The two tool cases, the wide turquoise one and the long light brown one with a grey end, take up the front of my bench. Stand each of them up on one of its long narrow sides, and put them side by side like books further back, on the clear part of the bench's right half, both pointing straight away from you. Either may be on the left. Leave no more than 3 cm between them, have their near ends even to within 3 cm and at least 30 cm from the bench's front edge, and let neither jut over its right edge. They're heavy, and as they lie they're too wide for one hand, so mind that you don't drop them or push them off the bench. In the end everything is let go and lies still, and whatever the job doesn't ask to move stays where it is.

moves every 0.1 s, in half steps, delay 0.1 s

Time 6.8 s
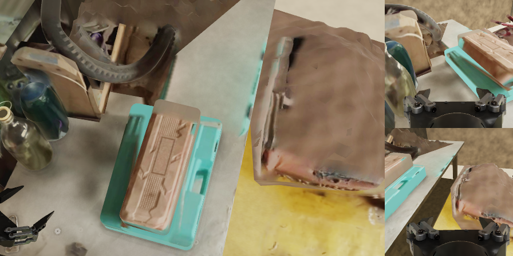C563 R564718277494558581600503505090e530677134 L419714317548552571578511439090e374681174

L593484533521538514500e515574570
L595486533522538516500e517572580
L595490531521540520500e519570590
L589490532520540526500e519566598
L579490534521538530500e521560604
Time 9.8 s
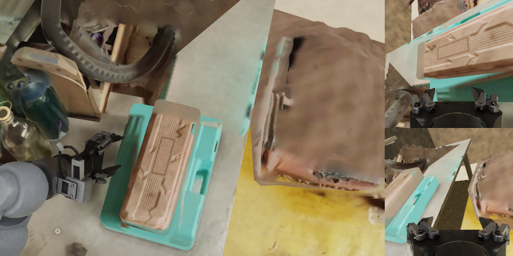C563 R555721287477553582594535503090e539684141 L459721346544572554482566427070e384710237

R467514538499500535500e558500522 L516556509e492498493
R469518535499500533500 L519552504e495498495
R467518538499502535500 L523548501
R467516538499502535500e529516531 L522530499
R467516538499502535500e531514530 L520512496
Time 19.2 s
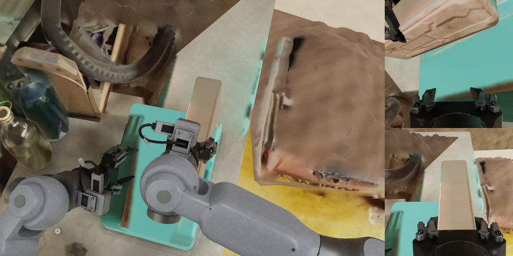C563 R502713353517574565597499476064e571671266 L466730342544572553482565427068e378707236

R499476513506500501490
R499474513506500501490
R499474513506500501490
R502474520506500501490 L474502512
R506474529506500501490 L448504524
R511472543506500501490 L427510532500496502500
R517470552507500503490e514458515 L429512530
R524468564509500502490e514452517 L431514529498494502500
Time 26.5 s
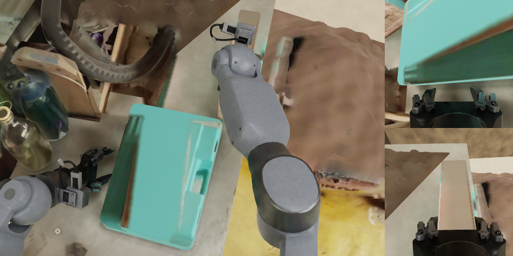C563 R535735426517573566597499476064e535654291 L448751351541572556486565426068e375706229

R501486514
R501490512
R501494512
R500500510
R500500508
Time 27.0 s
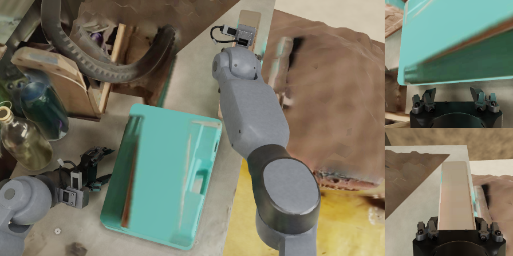C563 R535735427517572567597500476064e535655290 L448751351541572556486565426068e375706229

R498504502502500502490
R500500500500500500490
hold
hold
hold
R500500500500500500527
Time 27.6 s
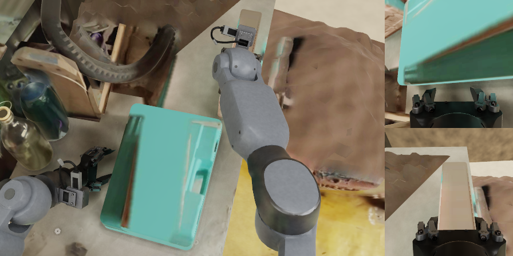C563 R535735427517571568597500476063e535655290 L448751351541572556486565426068e375706229

R500500500500500500527
R498500500500500500524
R498500500500500500507
hold
hold
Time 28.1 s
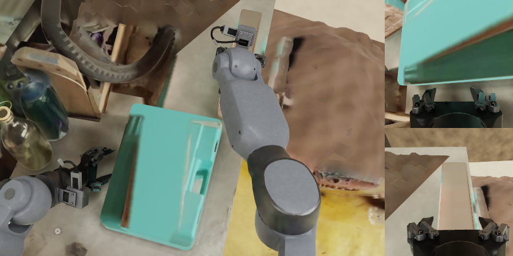C563 R535735427517571568597500475089e537655290 L448751351541572556486565426068e375706229

hold
R496492493
R495484485
R491470475
R483462469
R475450458
R473442451
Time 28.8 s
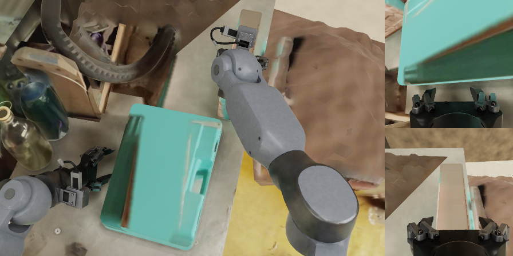C563 R535728420519572567597499474089e549653287 L448751351541572556486565426068e375706229

R477462470
R482486492
R493500497
hold
hold
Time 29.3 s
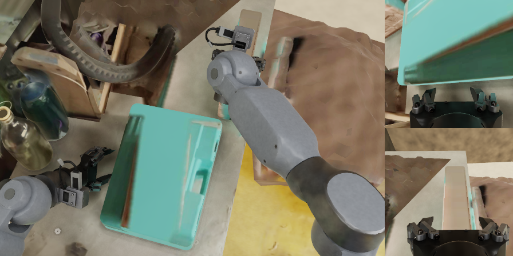C563 R532723416517571568597500476089e558652283 L448751351541572556486565426068e375706229

hold
R511498473503500512500 L504500499
R519494445505498523500 L506500499
R524496442503498524500 L508500498
R510494441503496524500 L514500497
R502490436506496525500 L518500496
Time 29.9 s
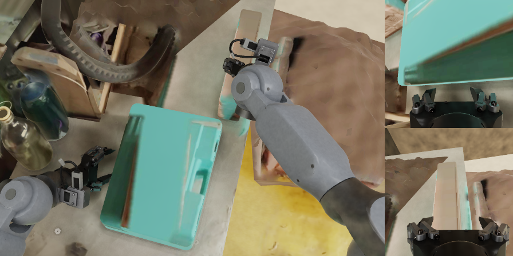C563 R537722406507571570596514476089e572653274 L448750352540572556486566426068e375706229

R514494442505498522500 L517500494
R510494441503496524500 L521500493
R510490434504496528500 L525500493
R520492442505500522500e547518426 L529500492
R514494442505498522500e541520426 L540500487
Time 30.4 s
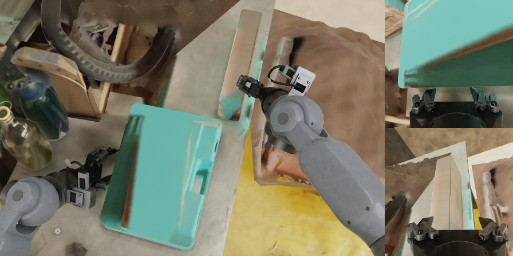C563 R541719391491568573591535479089e588655256 L450751352539572557487566426068e377707230

R508492435506496527500 L550498483499506496500
R522494440503498522500 L553498480499508496500
R516494441503498522500 L553498480497508497500
R513490436506498525500 L555498480497506497500
R522496442505500522500 L553498480499506496500
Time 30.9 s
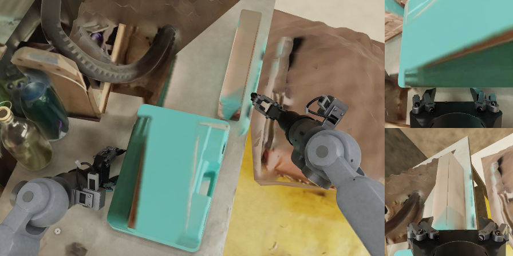C563 R545717376475561575581555483089e598656237 L456751351539572557486566426068e380708231

R516496441503498522500 L555498480499506496500
R515492435504496526500e518496424 L555498480499506496500
R522496440503498522500e514496432 L553498480497506497500
R518502441503500522500 L553498480497506497500
R512504434506498525500 L553496480499506496500
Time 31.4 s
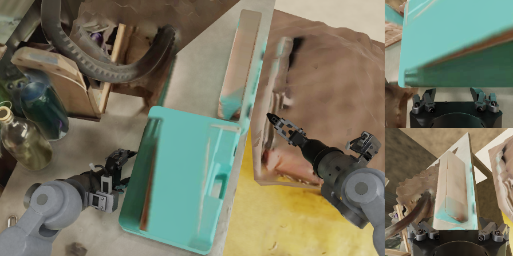C563 R550714361462551577568572486089e603654219 L463751350539572557485566426068e383710232

R515510439503498522500 L553496480499506496500
R512522440501500522500 L553496480499506496500
R504528436504498526500 L553496482497506497500
R505538438500498520500 L552496483497506497500
R503546446500500520500 L552496483499506496500
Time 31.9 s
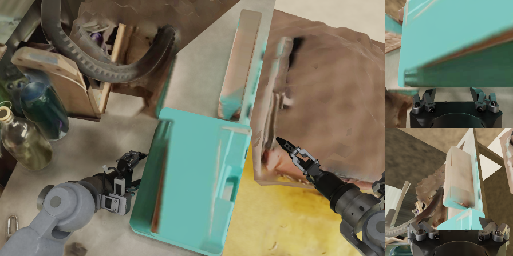C563 R552717346450538578551586491089e605650207 L470750348540573556485566426068e387711233

R497550449504500526500 L551496481500506498500
R498558451501498522500 L549496481500506498500
R493560459500498520500e489538494 L553496480499506496500
R487560460503498524500e485550497 L553496480499506496500
R488558464503500522500 L551494481499506496500e506500517
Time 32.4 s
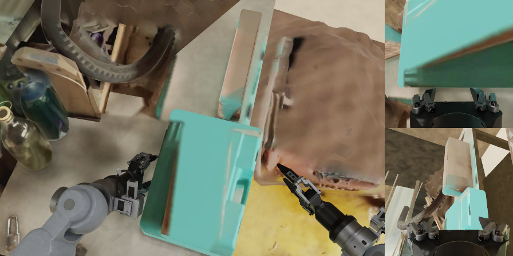C563 R549729334441521578529596496089e603657205 L478750347541572556484566427068e390712235

R492560465501500522500 L544496484497506497500e500498518
R490560465503500522500 L536494486500506498500
R488564464500498520500 L530496487
R495540478498498511500 L528496486
R499532484500500508500 L526496486499504496500
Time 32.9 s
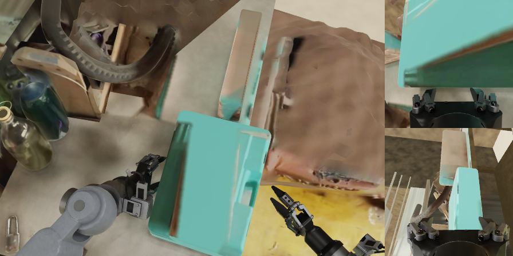C563 R547740327438509578513599498089e599667207 L481750346541572556483566427068e391712237

R496526482503500512500 L524496487499504496500e496498509
R491534479500498510500 L524494487499504496500e494496510
R497528484500500508500 L522494487498506498500
R497522488499500506500 L520494489500506498500
R495520487499498506500 L520494489
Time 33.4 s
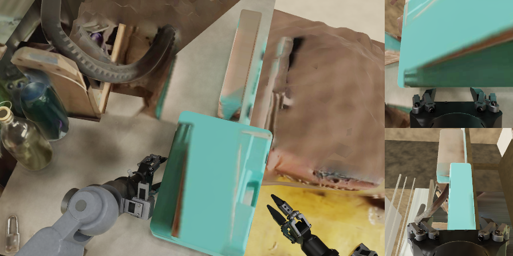C563 R546745324438502578505600500089e596673208 L482750346541573555483566426068e390712238

R496516489 L518496488
R496516491499500504500 L516496488
R496514491 L516496488
R496516489499500504500 L518496488
R498512490 L518496488
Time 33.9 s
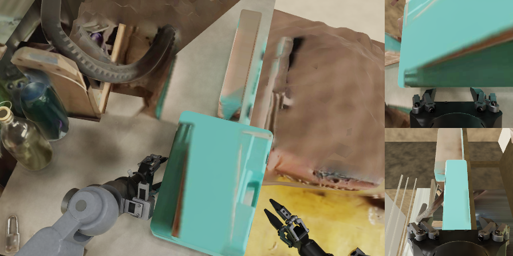C563 R545748322438499578500600501089e594676209 L482750346541572556483566427068e390712238

R496508493 L516496488
R499504496 L516496488
R497504497 L518496488
R497504497 L518496488
R497502497 L516496488
R497502497 L516496488
R497502497 L518496488
R499504496 L518496488
R499504496 L516496488
R500502498 L516496488
R498502498 L518496488
R498502498 L518496488
R498502498 L516496488
R498502498 L516496488
L518496488
R480502523 L492488491
R463500547 L466480495
R464494551 L457478501
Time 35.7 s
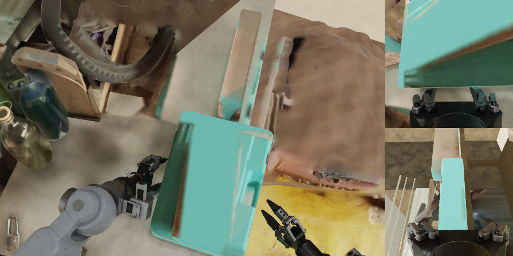C563 R542750324437500578500600500089e593678211 L481749345543572554483566427068e388711238

R473492547 L444472506
R476496548 L441464503
R470492551 L434458506
R481494537 L456470503
R493494524 L459468501
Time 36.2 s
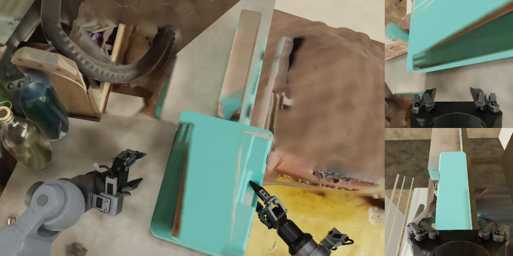C563 R533749335437500577499600500089e589683217 L468742346543572554483566427068e379707236

R496498519 L452460496
R494496520 L443452502
R497496513502502502460 L467470501
R504496507502502502460 L490488500
R505496505500502500460
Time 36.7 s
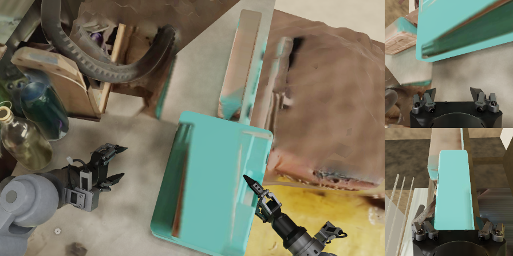C563 R531749338437499578499600501071e587684219 L458734346543572555483566427068e372704235

R505504503500502498460
R505504503500502498460
R505504503500502498460
R513490501498502492490
R518478500497504486490
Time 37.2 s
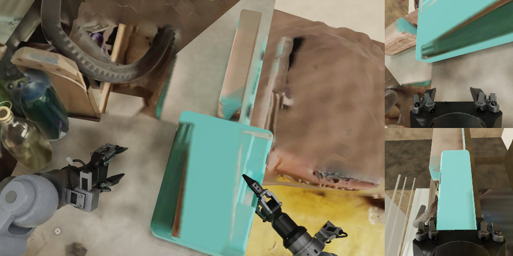C563 R531748338437500578500600500062e589682218 L458734345543572554483566427068e372704235

R530464496497504484490
R542458495496504482490
R547454498498504480490
R546454502498506480490e529452463
R544450503498506480490e527450463
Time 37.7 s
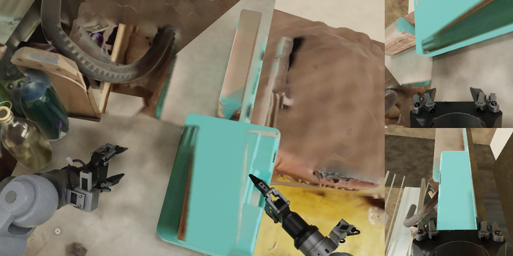C563 R536742336439513578515599495064e596672212 L458734345543572554482566427068e372704235

R544448503497506478490
R540446506499506476490
R534444507499506478490
R524442509497504476490
R517440513496502472490
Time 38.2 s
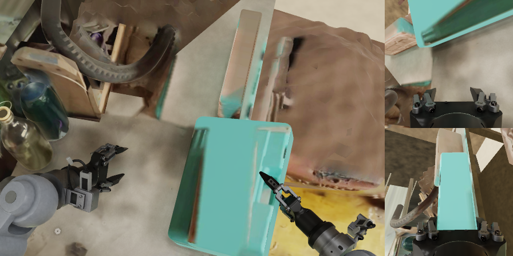C563 R542733334445529578534593489065e602659205 L458734345543572554482566427068e372704235

R499438516498502472514
R486440519498504472506
R470440521498502470500
R444424524500498471500
R430420527500496471500
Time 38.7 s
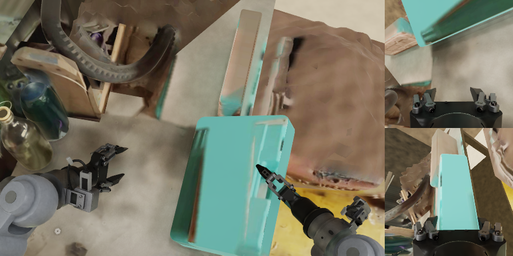C563 R541726335458551575559578480073e604651204 L458734345543572554482566427068e372704235

R422420527498496470500
R420426526498496470500e486546558
R417432522498494470500e479556574
R417444522496494470500
R416452520495494468500
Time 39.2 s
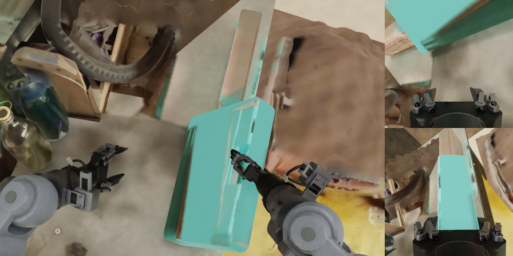C563 R525713340479569569582551474072e599660221 L458734345543572554482566427068e372704235

R418462520495496468500
R420470519493496467500
R424480518493496469500
R436486516494498473500e430508613
R463494510496500482500
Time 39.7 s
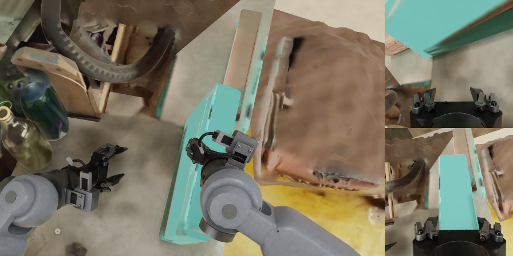C563 R507707344500577564594522473071e586667250 L458734345543572554482566427068e372704235

R472496510497500486500
R475500509497500484500
R472500510497500484500e470458562
R481500508496500491500e484444550
R490498508498500490505
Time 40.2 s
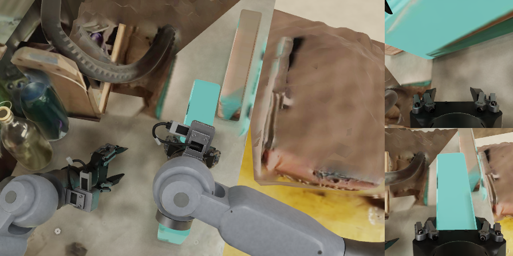C563 R500707345508579561596511474071e577664264 L458734345543572554482566427068e372704235

R493500508500502490505
R489502506498500492500e486460532
R493500506499500494500e490452529
R495500507499502494500
R495500505498502492500
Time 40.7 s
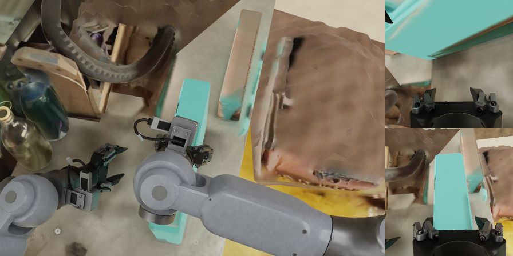C563 R497707346513579560596504474076e574654272 L458734345543572554482566427068e372704235

R497500505499502494500e485456526
R499498504e495466515
R501498504
hold
hold
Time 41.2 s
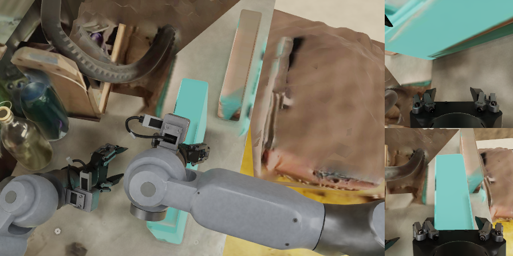C563 R496707347516579560596501473076e572647276 L458734345543572554482566427068e372704235

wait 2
R498456490500500500514
R497414476500500500514
R518402471506498509510e546390478
R544420466506496519500e583426431
R564458464505496523500
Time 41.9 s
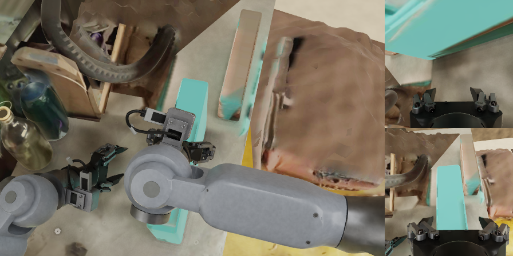C563 R498693342511579560596506474089e577634272 L458734345543572554482566427068e372704235

R563478468507494525500
R557496469505494522500
R552504466503494524500
R553510462504494528500
R554512464503498522500
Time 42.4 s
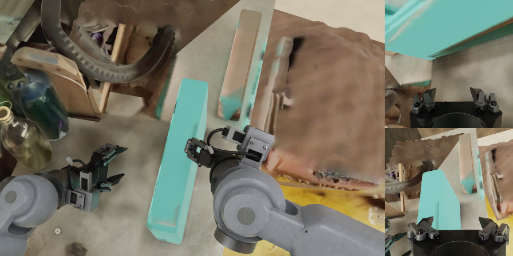C563 R513690334490576564593529480089e599634243 L458734345543572554482566427068e372704235

R524528460503498522487
R498546455504494526487
R496554454501496522491
R493556457500496520494
R482558457503494524495
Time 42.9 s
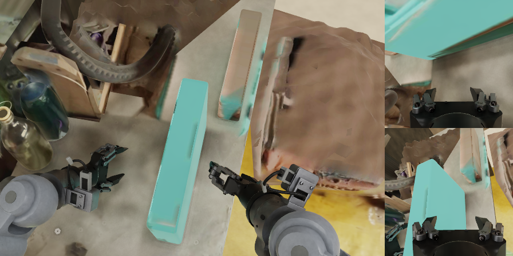C563 R516698325471570566585550485076e606637217 L458734345543572554482566427068e372704235

R487558458501496522500
R488558455501496522492
R486558456503496524493
R491560457499498523495
R488554454499496523492
